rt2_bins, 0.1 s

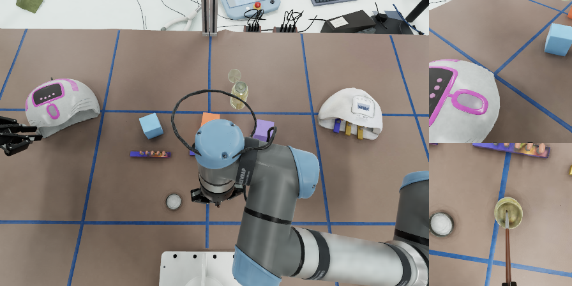R 258 -33 158, -18 -2 -98, 17 -99 -1, 5. L 459 523 129, 39 -46 -80, -77 -64 0, 35. Camera 187 -15 796, 35 -2 -94, 0 -100 2

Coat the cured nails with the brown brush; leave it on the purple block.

0 128 128 135 128 128 128 254 128 128 128 128 128 128 155
